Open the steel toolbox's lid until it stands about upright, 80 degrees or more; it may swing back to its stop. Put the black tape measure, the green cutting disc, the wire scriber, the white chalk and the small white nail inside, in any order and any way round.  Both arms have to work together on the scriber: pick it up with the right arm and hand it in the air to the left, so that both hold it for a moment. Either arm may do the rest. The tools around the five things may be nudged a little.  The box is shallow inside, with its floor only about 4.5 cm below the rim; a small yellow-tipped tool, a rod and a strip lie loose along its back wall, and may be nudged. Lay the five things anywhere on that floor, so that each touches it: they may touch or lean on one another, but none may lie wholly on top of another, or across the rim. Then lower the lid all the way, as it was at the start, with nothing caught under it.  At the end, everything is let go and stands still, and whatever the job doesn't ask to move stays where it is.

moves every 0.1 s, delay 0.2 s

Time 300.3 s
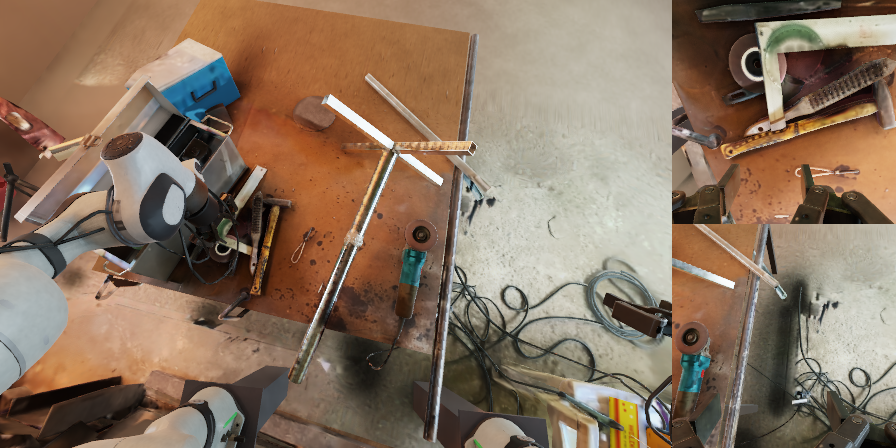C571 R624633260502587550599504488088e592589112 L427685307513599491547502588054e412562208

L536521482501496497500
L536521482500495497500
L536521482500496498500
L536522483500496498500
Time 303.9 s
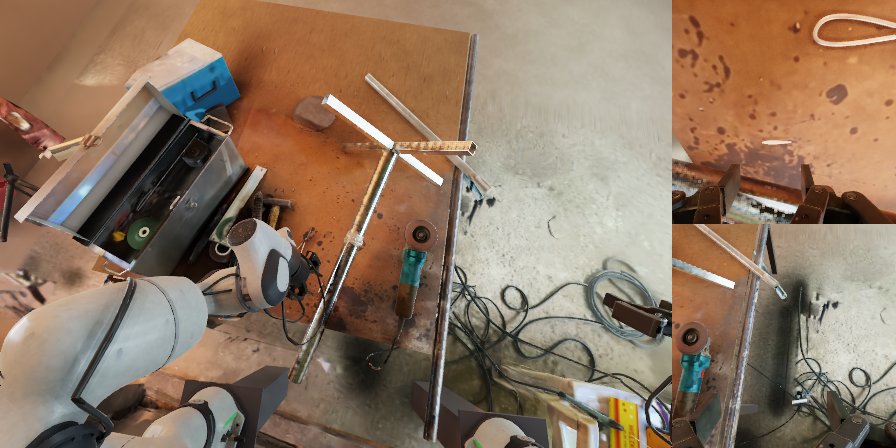C571 R624633260502587550599504488088e592589112 L480719278533593484543500590054e423568223

hold
L499498500
L498498500
L498498500
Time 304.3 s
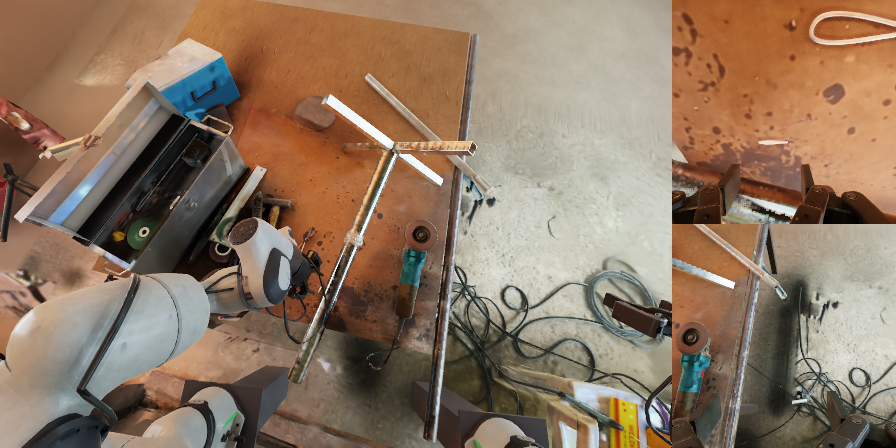C571 R624633260502587550599504488088e592589112 L481720278533593484542500591054e423568225

L498498500
L498498499
L499498499
L499498499
L499498499
L499498499
L499498499
L499498499
L499498499
L499498499
L501507497500499501495
L503516495500499502495
L504524493501499502495
L505530492501498503500
L506533492500498503500
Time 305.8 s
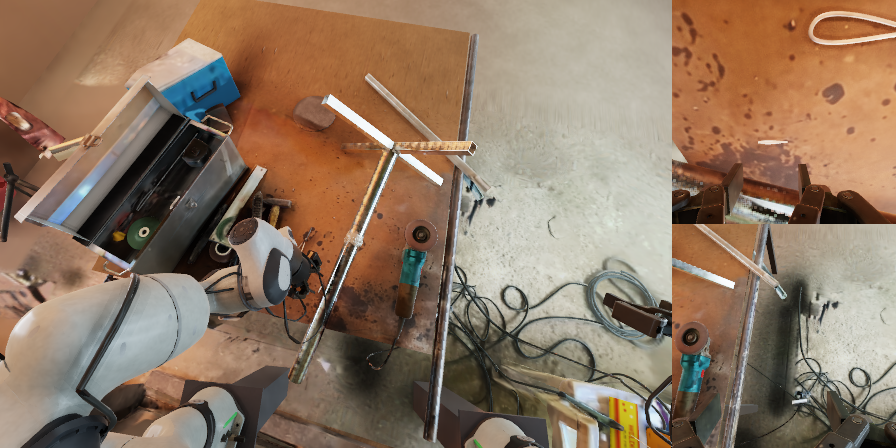C571 R624633260502587550599504488088e592589112 L481720278533593485542500591050e423568225

L506529494500498502500
L506525496
L507522498
L507517499
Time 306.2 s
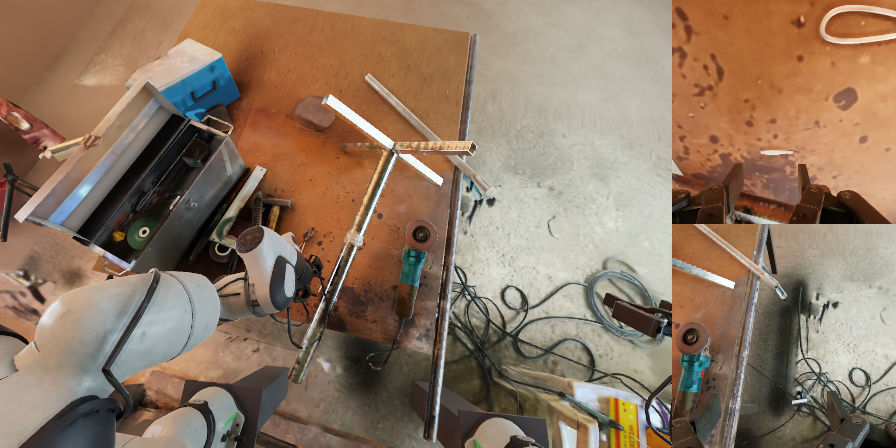C571 R624633260502587550599504488088e592589112 L482726276532594486542500591050e424570228

L507516499
L507515500
L507515501
L507516501
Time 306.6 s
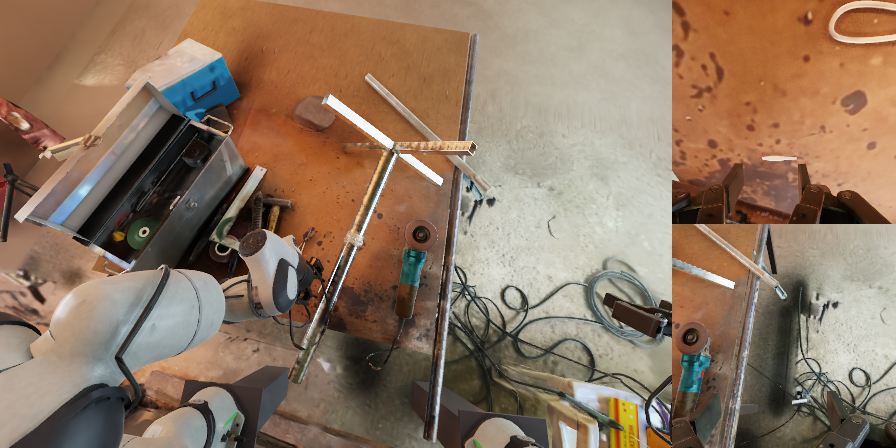C571 R624633260502587550599504488088e592589112 L482728276531594486541500591050e425572230

L507516501
L508516501
L508516501
L508516501
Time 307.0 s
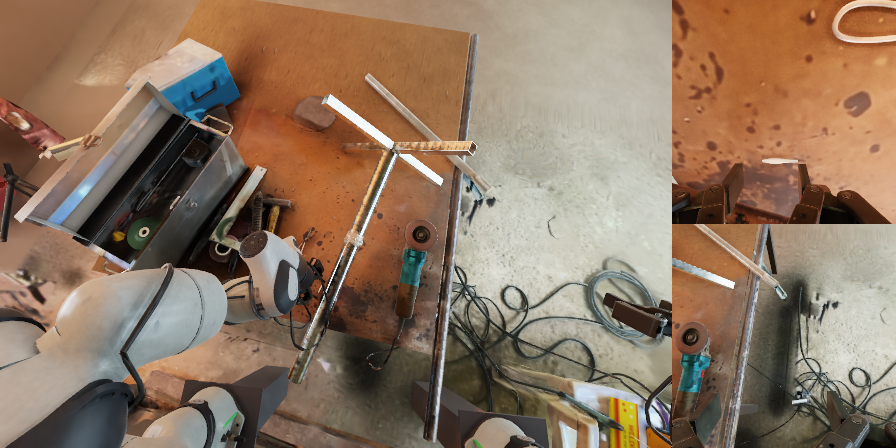C571 R624633260502587550599504488088e592589112 L482729275531594486541500591050e425572231

L508515501
L507514502
L507513502
L507512502
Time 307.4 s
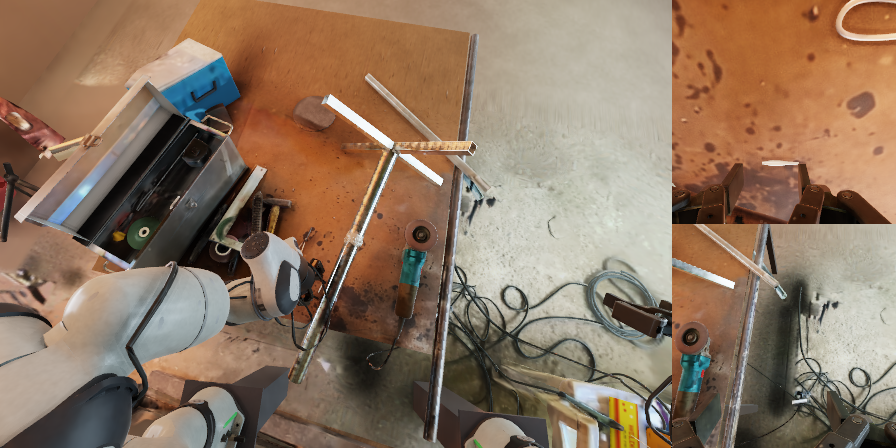C571 R624633260502587550599504488088e592589112 L483730275531594486541500591050e425573232

L506511502
L506511502
L505511502
L503509502
